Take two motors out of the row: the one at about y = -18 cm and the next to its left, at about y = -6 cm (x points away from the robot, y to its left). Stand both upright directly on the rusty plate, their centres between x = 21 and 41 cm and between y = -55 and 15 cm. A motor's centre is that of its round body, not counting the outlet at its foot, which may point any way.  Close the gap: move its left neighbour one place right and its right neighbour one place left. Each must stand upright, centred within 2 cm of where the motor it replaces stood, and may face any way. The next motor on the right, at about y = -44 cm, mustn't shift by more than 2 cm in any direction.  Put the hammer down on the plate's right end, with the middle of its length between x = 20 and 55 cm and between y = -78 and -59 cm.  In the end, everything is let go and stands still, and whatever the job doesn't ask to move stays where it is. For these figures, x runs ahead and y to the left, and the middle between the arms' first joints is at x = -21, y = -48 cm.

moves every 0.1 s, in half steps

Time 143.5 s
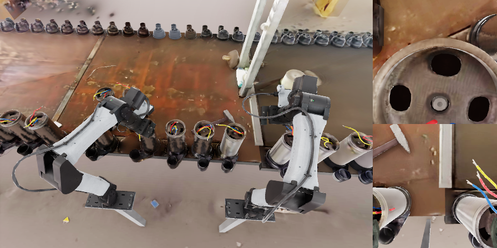C556 R587654359504588547600499494098 L453683366515595528588500453098

L507522509494502503500
L507520505494502503500
L504520504494502503500
L502520504494502505500
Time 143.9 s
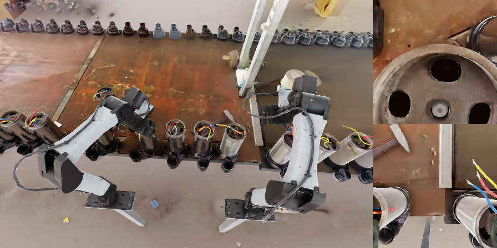C556 R587654359504588547600499494098 L453684367515595529588500453098

L502518504494502505460
L502518504494502503460
L499516506494500505460
L501516506494500505460
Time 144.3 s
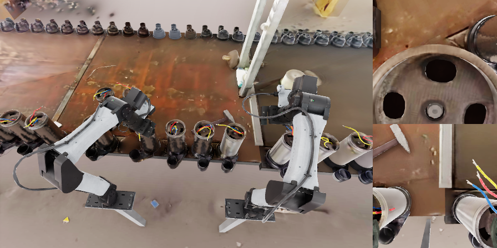C556 R587654359504588547600499494098 L454684366516595528588499452089

L501516506494500505460
L501516506494500505490
L501516506494500505490
L501516506494500505490
L501516506494500505490
L500516504494500505490
L498516504494500505490
L499516506494500505490
L499516506494500505490
L503492512502500500490
L508466519510500497490
L478466520508490503490
L446466519509480507490
L445464517509480507490
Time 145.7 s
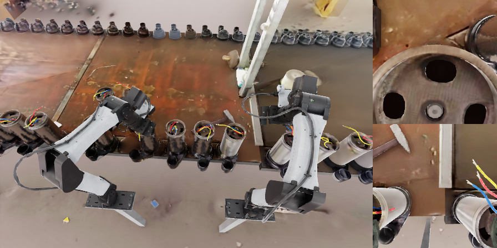C556 R587654359504588547600499494098 L454684367516595527588499453089

L423460517509474511490
L405464513510470517490
L395458512512464517490
L382456509511460515490
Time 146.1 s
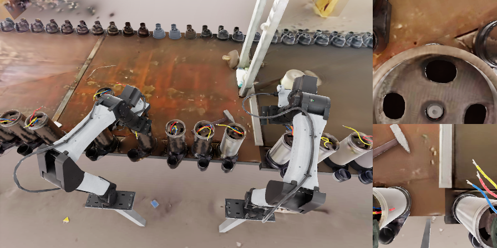C556 R587654359504588547600499494098 L448684369514595527592497461089

L378452507514460517490
L388456501516464517490
L401456497515470515490
L413454494517474514490
